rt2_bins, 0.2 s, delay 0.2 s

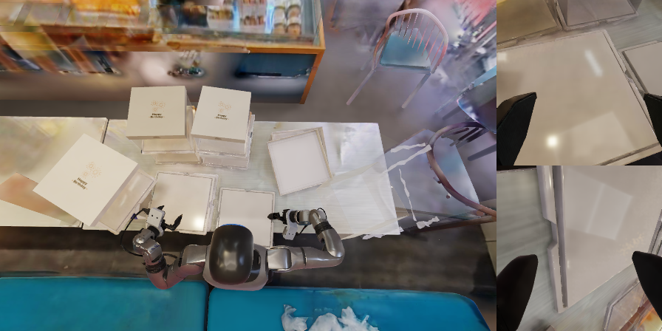R 165 -159 67, 4 61 -79, 6 79 61, 73. L 164 271 201, 75 -34 -57, -39 -92 4, 82. Camera 16 -30 1150, 35 0 -94, 2 -100 1

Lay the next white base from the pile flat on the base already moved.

0 131 154 145 114 129 129 0 128 128 128 128 128 128 0
